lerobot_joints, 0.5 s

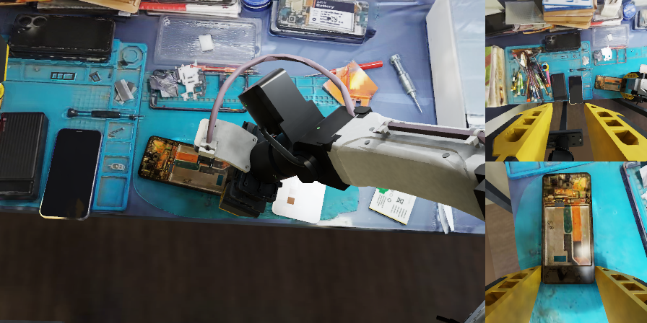R joints 42 105 54 -14 -16 -32, 253 -16 16, 11 48 -87, 98 -22 0, 69. L joints -11 76 87 -79 -2 -6, 274 264 268, 39 -3 -92, -8 -100 0, 43. Camera 2 0 702, 37 -4 -93, 2 -100 5
{"right_j1.pos": 42.4, "right_j2.pos": 105.2, "right_j3.pos": 53.5, "right_j4.pos": -14.0, "right_j5.pos": -15.8, "right_j6.pos": -31.7, "right_grip.pos": 74, "left_j1.pos": -11.2, "left_j2.pos": 75.7, "left_j3.pos": 87.0, "left_j4.pos": -78.6, "left_j5.pos": -2.0, "left_j6.pos": -5.9, "left_grip.pos": 45}

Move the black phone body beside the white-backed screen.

{"right_j1.pos": 42.2, "right_j2.pos": 99.7, "right_j3.pos": 53.0, "right_j4.pos": -18.6, "right_j5.pos": -15.0, "right_j6.pos": -29.2, "right_grip.pos": 62, "left_j1.pos": -25.3, "left_j2.pos": 79.0, "left_j3.pos": 84.7, "left_j4.pos": -74.4, "left_j5.pos": -8.2, "left_j6.pos": -19.6, "left_grip.pos": 36}
